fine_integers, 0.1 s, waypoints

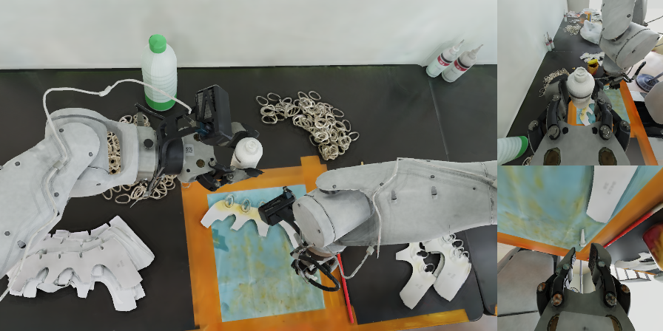R 247 -60 48, -21 -11 -97, 50 -86 -1, 25. L 387 84 264, 9 -97 -24, -100 -10 0, 42. Camera 149 193 885, 33 -16 -93, -4 -99 15
24705,-5960,4804,29593,8007,-3579,2513,38711,8416,26419,14620,-13258,11462,4171

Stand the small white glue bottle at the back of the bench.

24617,-6181,3491,29529,8108,-3604,2688,38699,8392,26424,14660,-13194,11524,2208
